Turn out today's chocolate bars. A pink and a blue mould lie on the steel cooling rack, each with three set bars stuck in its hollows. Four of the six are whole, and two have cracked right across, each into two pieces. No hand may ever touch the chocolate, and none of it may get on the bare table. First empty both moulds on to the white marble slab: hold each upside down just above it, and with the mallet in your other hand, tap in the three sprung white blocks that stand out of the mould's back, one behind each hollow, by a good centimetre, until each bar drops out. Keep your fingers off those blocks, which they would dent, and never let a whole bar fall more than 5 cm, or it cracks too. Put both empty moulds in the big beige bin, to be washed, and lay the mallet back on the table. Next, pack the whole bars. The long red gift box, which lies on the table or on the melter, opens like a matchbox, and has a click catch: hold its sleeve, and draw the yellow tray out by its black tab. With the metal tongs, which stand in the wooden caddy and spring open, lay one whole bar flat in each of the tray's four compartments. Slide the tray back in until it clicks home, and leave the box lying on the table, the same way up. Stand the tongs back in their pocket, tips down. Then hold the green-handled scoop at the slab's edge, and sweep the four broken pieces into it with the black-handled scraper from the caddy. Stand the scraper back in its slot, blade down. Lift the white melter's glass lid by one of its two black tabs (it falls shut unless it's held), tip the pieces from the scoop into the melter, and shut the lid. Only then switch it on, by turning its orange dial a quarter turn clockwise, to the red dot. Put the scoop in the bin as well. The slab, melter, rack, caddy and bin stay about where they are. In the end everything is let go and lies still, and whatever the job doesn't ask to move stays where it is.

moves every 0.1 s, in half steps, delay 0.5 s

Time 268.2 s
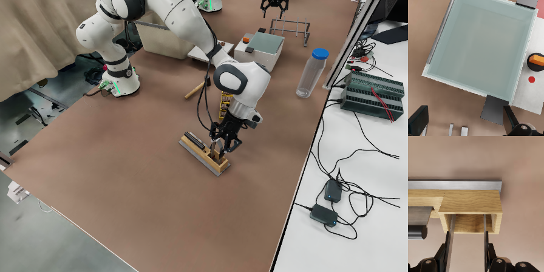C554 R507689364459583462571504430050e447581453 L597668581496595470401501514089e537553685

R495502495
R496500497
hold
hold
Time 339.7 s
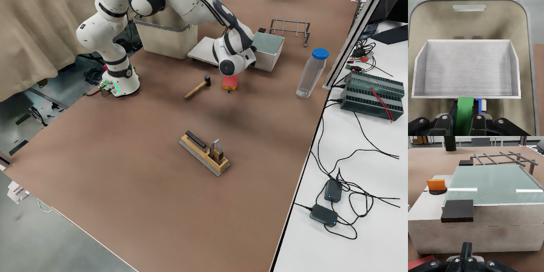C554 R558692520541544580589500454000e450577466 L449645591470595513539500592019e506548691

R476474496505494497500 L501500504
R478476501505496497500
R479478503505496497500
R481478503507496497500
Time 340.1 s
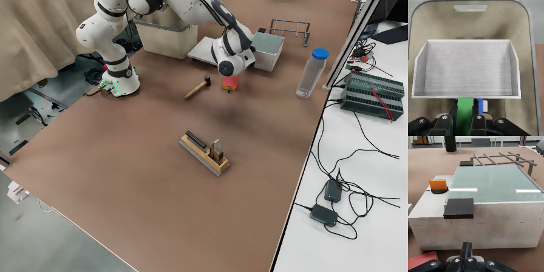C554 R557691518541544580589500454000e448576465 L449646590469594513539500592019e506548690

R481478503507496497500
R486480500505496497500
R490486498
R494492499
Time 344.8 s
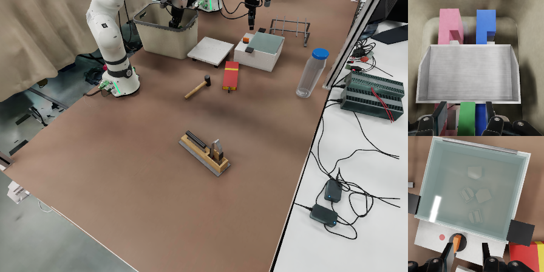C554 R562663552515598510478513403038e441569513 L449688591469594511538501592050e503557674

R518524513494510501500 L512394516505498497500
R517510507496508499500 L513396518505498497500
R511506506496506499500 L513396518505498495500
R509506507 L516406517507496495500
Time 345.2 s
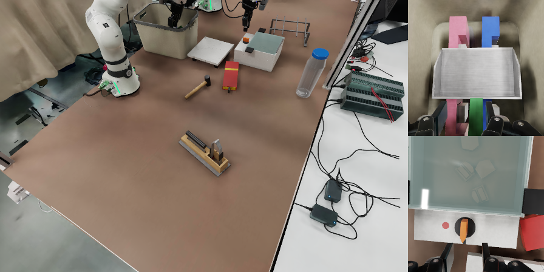C554 R557671562502600503462504408038e445576519 L449680588468594511539503592050e504555677

R507510507 L516402515507496495500
R507510505 L518406513505496495500
R503508505 L518410513505498493500
R502504502 L518432513505498493500
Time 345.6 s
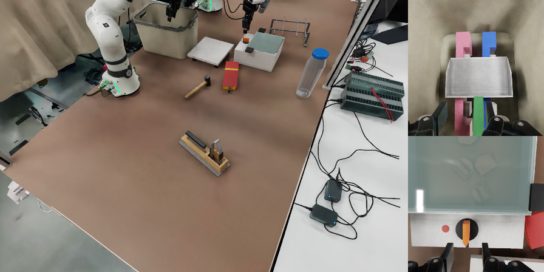C554 R558674563500600501458501409038e448582522 L448665588467594510540504592050e505551683

L518442515505498493500
R498496502 L520450513505496493500
R496496501 L522454514505496491500
R496498501 L522456512505496491500
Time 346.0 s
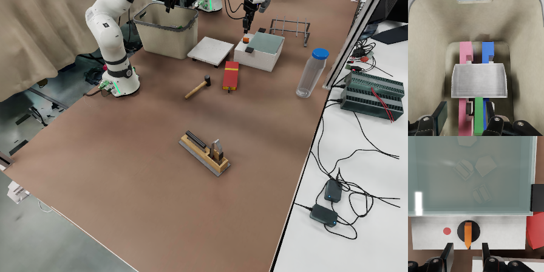C554 R559675564500600500456500410038e449583522 L448652588466594510540504592050e506549688

R496498499 L522460514505498491500
R496498499 L522464512505498491500
R496498499 L524466512505498491500
R496498497 L524468512505496491500
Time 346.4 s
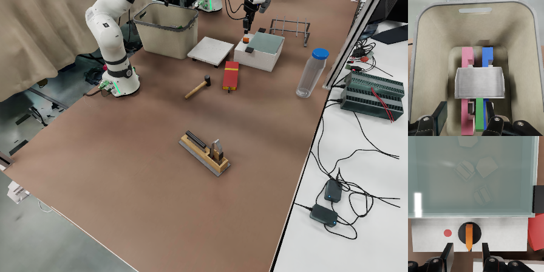C554 R560676564500600499456499410038e449584523 L447645588466593510540504592050e506548690

R496498497 L524468512504496490500
R496498497 L524474512504496490500
R496498497 L524478514504498490500
R496498497 L524484514505498491500
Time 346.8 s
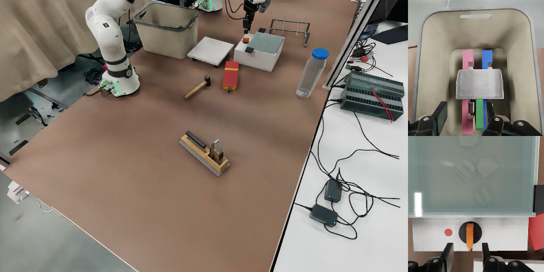C554 R559676564500600499457500410038e449584523 L447640588466593511540504592050e506548691

R496498497 L526488514505498491500
R496498499 L524488512505496491500
R496500499 L524488512504496490500
R496500499 L521488509503498492500
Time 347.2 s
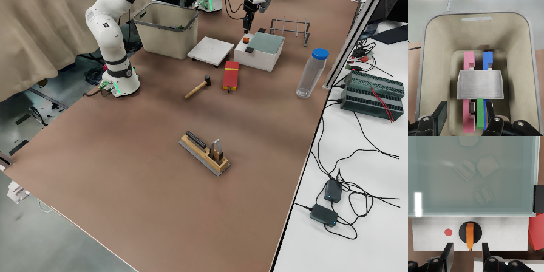C554 R559676564500600499457500410038e449584523 L447638588465593511540504592050e506548692

R496502499 L513492506501498494500
L508496503
hold
hold
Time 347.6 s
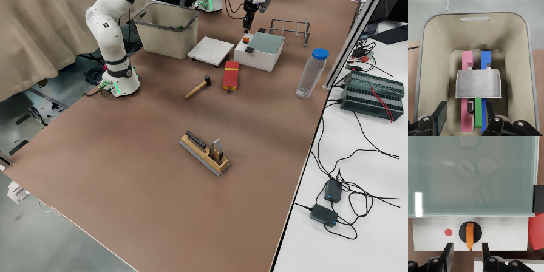C554 R559675564500600500456500410038e449584522 L448637589466594512539503592050e507547692

hold
hold
hold
hold
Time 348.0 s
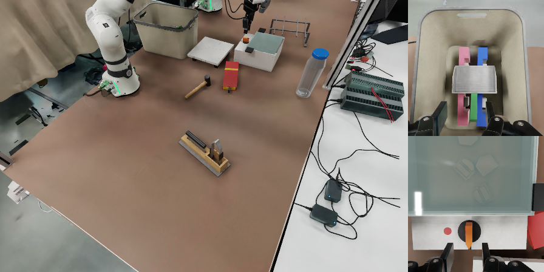C554 R559675564500600500456500410038e449584522 L450636590469594512538501592050e507547693

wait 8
R504522501
R506544501
R506560501
R508568501
R510564502
R512554502
R512540502
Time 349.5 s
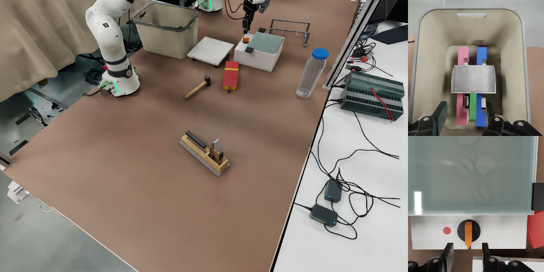C554 R558676564500600500456500410038e449584522 L450636590470594512538500592050e507547693

R512530502
R512520502
R512516502
R510512502502502498462
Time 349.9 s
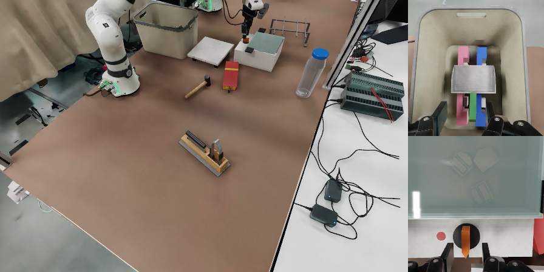C554 R558684564500600499456499410038e450586523 L450636590470594512538500592050e507547693

R510512502502502498462
R510512502502502498465
R510510502502502498475
R508510501502502500485
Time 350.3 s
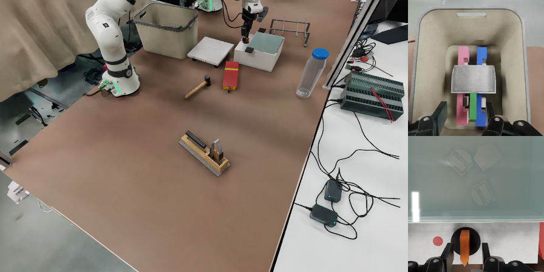C554 R558687564500600499457499410038e451587523 L450636590470594512538501592050e507547693

R507510497502502500489
R507510497502502500489
R507510497502502500489
R507510497
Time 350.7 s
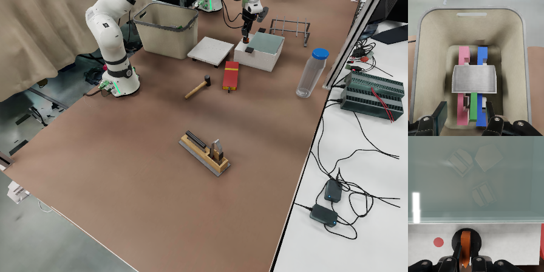C554 R558687564500600499456499410015e451587523 L450636590469594512538501592050e507547693

R507510497
R507510497
R507510497
R507510497502532500490
R507510497502562500490
R507510497502602500490
R507510497500628500490
R505510497500644500490
R505510495498652502490
R503510494498650502490
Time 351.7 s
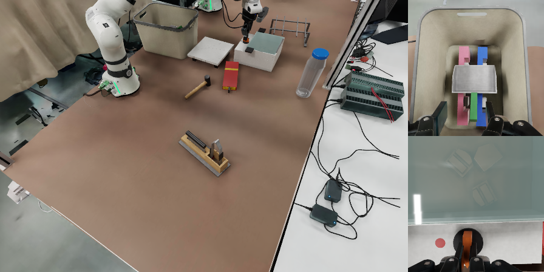C554 R559687564501600499450500413011e451587524 L450636590469594512538501592050e507547693

R501510494498648502490
R501510494497624504490
R499510494497600504490
R497510493497564504490
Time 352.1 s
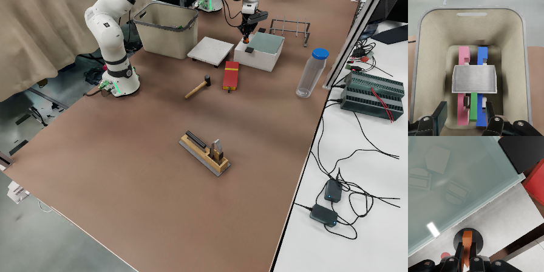C554 R559687565501600500409501459011e450588525 L450636590469594512538501592050e507547693

R497510493497536504490
R497510493497518504519
R495510493497508506519
R495510493497504506519
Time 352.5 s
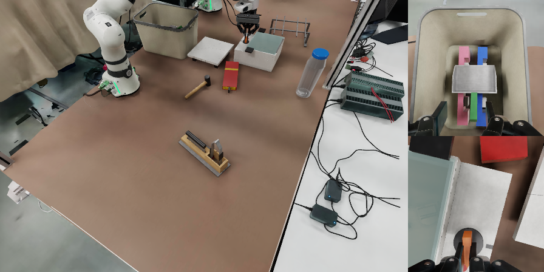C554 R559687566501600500404501527011e449588528 L450636590469594512538501592050e507547693

R494504499499504504510
R496496510
R500490514
R500490512
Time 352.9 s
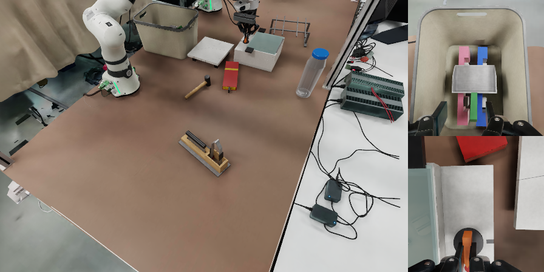C554 R560688565502600500411501546015e448589529 L450636590469594512538501592050e507547693

R503494507
hold
R503502496
R503504496
